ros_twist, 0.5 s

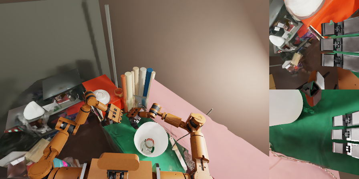R 455 -88 94, -53 -54 -65, -84 20 51, 61, tips -133 -48 135, -161 -117 131, -138 -145 128, -116 -172 116. L 418 205 238, 3 90 -44, 80 -28 -54, 24, tips -134 65 124, -121 94 122, -97 119 121, -73 143 110. Camera -52 -51 1210, 66 0 -75, 3 -100 3

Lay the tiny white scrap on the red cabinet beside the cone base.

right_twist: {linear: {x: 0.000, y: 0.000, z: 0.000}, angular: {x: 0.00, y: 0.00, z: 0.00}}
right_gripper: {position: 0.060}
right_thumb: {thumb_x: 0.000, thumb_y: 0.000, thumb_z: 0.000}
right_index: {index_x: 0.000, index_y: 0.000, index_z: 0.000}
right_middle: {middle_x: 0.000, middle_y: 0.000, middle_z: 0.000}
right_ring: {ring_x: 0.000, ring_y: 0.000, ring_z: 0.000}
left_twist: {linear: {x: 0.093, y: -0.044, z: 0.000}, angular: {x: -0.05, y: -0.01, z: 0.19}}
left_gripper: {position: 0.024}
left_thumb: {thumb_x: 0.000, thumb_y: 0.000, thumb_z: 0.000}
left_index: {index_x: 0.000, index_y: 0.000, index_z: 0.000}
left_middle: {middle_x: 0.000, middle_y: 0.000, middle_z: 0.000}
left_ring: {ring_x: 0.000, ring_y: 0.000, ring_z: 0.000}
